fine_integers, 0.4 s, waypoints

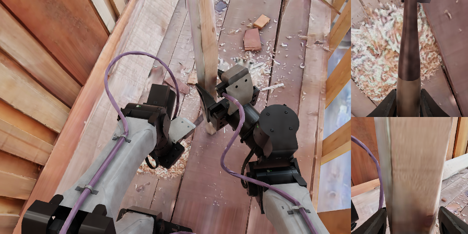R 327 61 268, 66 75 -3, 75 -66 0, 50. L 195 153 77, 0 0 -100, -44 -90 0, 20. Camera 55 1 723, 36 22 -91, 27 -96 -13
32724,6059,26783,-17426,-7883,-16915,5007,19529,15337,7693,-30601,7028,5,2013

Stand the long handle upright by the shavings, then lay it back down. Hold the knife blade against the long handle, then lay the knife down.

32300,5931,25903,-17452,-7903,-16906,764,18657,14268,7408,-30690,6808,185,0
